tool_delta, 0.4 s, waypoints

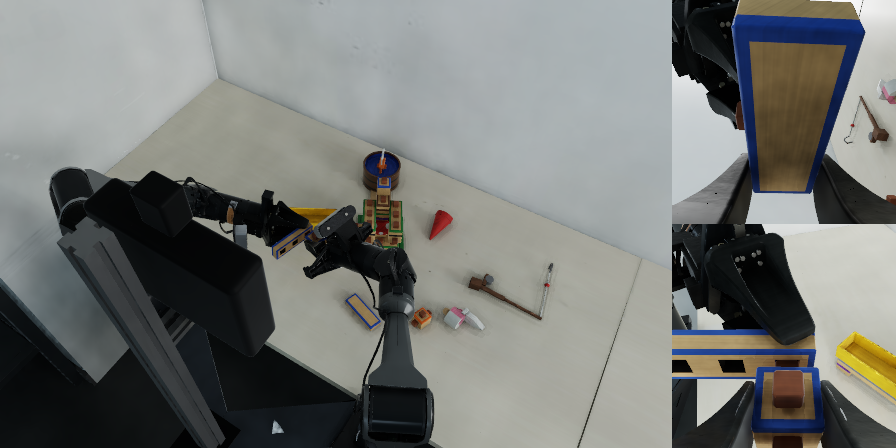R -43 892 644, -63 47 62, 72 6 69, 31. L -77 898 677, 96 6 -29, -6 100 1, 31. Camera 1176, -1 79 61, 100 1 0

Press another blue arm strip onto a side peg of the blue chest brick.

R502500504500500501469 L500500500500500500469
